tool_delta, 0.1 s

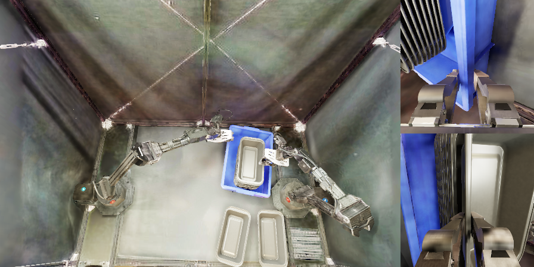R 316 1095 376, -50 86 8, -85 -51 15, 7. L 171 1161 539, 64 74 23, -77 61 18, 16. Camera 1239, 0 90 44, 100 -1 0

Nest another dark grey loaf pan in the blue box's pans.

R501501483500502501535 L500500500500500500484
